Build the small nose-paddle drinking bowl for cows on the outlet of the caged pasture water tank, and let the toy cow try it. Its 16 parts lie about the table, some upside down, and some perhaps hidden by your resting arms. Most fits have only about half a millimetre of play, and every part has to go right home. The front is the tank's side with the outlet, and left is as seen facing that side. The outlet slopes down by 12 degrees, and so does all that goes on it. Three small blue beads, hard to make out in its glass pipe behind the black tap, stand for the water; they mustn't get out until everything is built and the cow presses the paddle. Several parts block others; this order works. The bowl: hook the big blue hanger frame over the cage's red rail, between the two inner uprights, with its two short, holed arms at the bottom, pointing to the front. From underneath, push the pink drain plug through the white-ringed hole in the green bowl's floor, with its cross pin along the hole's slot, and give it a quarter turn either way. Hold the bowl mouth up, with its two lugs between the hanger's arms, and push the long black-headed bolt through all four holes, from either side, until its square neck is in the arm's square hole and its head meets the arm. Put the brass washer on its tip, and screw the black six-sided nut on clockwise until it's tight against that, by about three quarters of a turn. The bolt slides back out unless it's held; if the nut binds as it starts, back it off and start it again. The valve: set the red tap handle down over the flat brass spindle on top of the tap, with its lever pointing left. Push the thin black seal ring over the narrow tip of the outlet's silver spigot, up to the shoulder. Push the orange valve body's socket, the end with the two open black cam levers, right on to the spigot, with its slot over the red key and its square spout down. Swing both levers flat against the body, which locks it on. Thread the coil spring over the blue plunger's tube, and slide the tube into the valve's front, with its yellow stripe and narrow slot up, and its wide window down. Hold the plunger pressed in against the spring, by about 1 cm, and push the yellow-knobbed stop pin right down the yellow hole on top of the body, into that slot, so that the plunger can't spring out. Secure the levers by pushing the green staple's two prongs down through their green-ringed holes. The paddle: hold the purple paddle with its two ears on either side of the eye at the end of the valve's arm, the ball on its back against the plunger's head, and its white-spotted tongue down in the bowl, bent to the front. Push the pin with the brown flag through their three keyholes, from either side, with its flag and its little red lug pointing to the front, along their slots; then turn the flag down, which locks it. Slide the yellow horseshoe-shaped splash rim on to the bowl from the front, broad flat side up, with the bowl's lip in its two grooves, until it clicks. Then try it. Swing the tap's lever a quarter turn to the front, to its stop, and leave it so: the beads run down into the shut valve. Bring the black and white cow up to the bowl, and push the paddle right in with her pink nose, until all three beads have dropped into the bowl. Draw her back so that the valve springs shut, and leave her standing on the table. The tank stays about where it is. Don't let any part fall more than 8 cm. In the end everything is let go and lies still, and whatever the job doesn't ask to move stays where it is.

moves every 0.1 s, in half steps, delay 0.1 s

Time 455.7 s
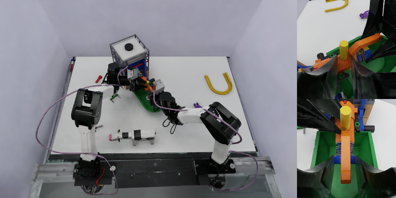C559 R511719394452525584586496551038 L506709403599510506505513401022

L495468495514506497500
L479468497514504497500
R502504498501500504490 L458468495514506497500
R503504495499498504490 L443466492512506497500
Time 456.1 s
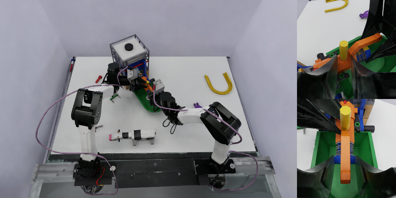C559 R511719394452525584586496551038 L505709402599509505504514401022

R503504495 L449466493512504497500
R506506490 L466468493510504498500
R508510488499498506490 L489466488512506497500
R508510488497498507522 L500462484513510495500
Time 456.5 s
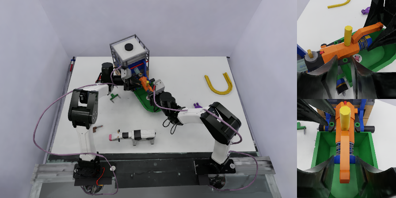C559 R511719394451524584586496551038 L497710404599510508507512401022

R506510490497498505522 L503458485515510495500
R505510493497498503521 L503458485515510495500
R511554487485498489500 L504458489516508497500
R517614484470498476500 L503466493514506497500
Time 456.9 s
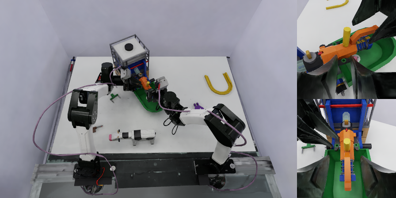C559 R509702395449502586586503551058 L498707402599509505504515401022

R517642484462498469500 L502480498508502498500
R519644484462498467500
R525636472464500467500 L501504504
R530616459467498470500 L501506504
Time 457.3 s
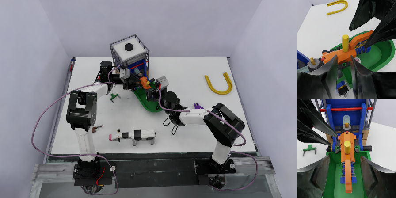C559 R510708395449507586586502551058 L498704402600507504503519402022

R526586459474498475500 L501506504
R522556460480498482500 L501506504
R516534464484498485500 L500506502
R518526461487498487500 L500508502
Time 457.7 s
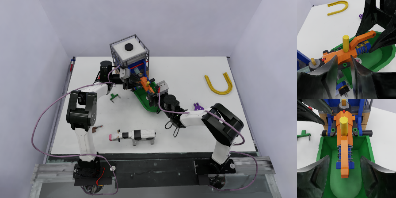C559 R513715392450515585586501550058 L498704402600507504503520402022

R518522461487498487500 L500508502
R518524461487498487500 L500508502
R516528462487498487500 L500508502
R514530462487498487500 L500508502
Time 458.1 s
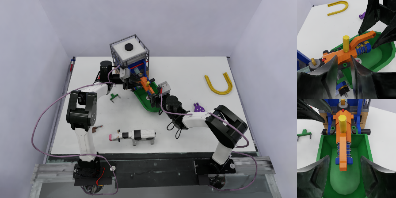C559 R515713389450514585586501551058 L498704402600507504503519402022

R512534469486498485500 L500508502
R510532473486500485500 L500508502
R509532477487500487500 L500508500
R509534477486500485500 L500506500
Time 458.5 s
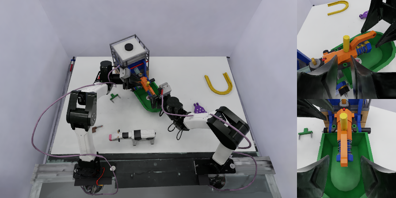C559 R515714388449515585586501551059 L498704402600507505503519402022

R509532477487500487500 L502506500
R509532477487500487500 L500504500
R510532481487500487500 L502504500
R511532487489500488500
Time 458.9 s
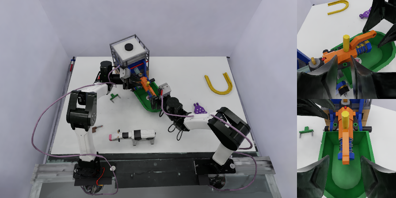C559 R515714386449517584586501552059 L498704402600508505503519402022

R510530492489502488500
R509526494492502492500
R505516497495500495500
R502506500
